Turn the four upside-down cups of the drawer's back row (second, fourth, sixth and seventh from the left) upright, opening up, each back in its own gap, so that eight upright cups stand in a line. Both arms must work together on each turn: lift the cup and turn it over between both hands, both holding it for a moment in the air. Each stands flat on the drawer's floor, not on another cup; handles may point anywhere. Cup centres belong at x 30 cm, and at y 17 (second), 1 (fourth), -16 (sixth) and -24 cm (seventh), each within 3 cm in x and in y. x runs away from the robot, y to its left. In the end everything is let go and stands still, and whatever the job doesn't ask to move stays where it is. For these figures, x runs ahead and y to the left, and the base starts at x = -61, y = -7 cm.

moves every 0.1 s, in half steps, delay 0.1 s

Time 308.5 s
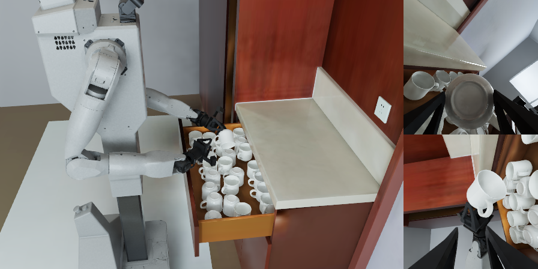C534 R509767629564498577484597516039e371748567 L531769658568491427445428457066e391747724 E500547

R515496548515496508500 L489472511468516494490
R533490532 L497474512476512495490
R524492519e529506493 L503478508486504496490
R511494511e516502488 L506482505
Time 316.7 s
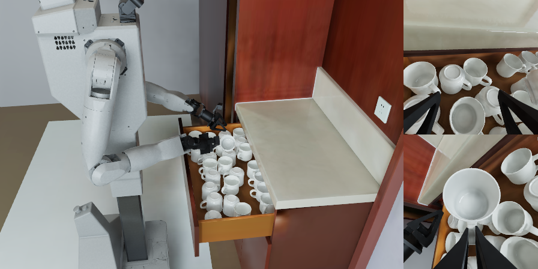C534 R521787651576544548510565425009e392752562 L535790693584551482488485402080e386742733 E500547

R523512507446508476491 L504500504508496503500
R526512503446510476491
R524506503452508476491
R522502504460506479491
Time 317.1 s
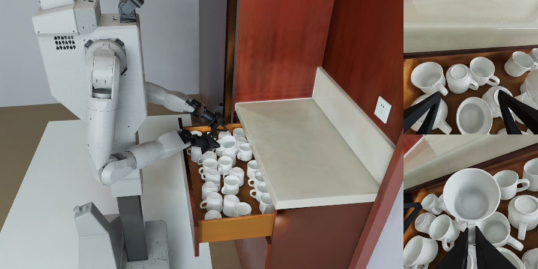C534 R523791653585545528515530406009e397753564 L535790694584552485490488401080e387743732 E500547

R518500500470506484491e515500524
R514498498477506489491e509500523
R508496497489506493491
R508494497496504496491
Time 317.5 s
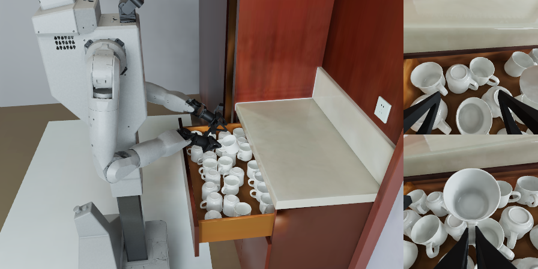C534 R525792653588544520516513402009e400754567 L535790694584552485490488401080e387743732 E500547

R507492493
R507492495
R507492495
R507490495
R504492496
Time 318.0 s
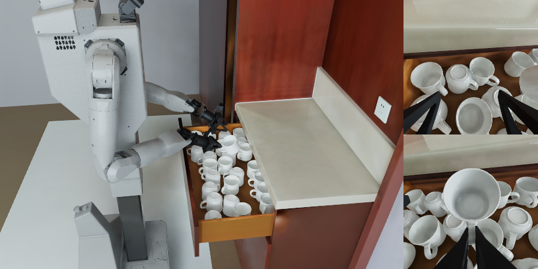C534 R526792653588543520516513402009e400754567 L536790694584552485490488401080e387743732 E500547

R502494498
R502496498
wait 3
R510508503502504502491
R522518504504508502491
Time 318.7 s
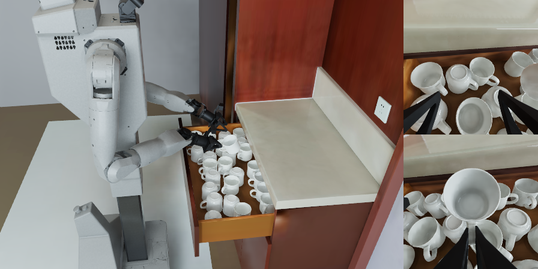C534 R526792653589542519515513402009e401754570 L536790694584552485490488401080e387743732 E500547

R539532513506514505491
R551540514507518505491
R535522512506512505491
R513500510e515498510 Le500498500
